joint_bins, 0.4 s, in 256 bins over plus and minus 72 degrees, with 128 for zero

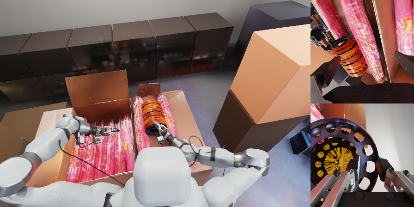R joints 1 32 -65 126 -20 -32 15, 498 24 932, 79 62 0, 0 0 100, 32. L joints 67 40 -14 -105 46 -45 -35, 418 283 955, 30 -64 -71, 15 77 -62, 100. Camera -117 3 1839, 66 1 -75, -2 -100 -3

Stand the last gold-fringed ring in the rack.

126 130 127 126 127 128 129 181 128 128 128 128 128 128 128 254
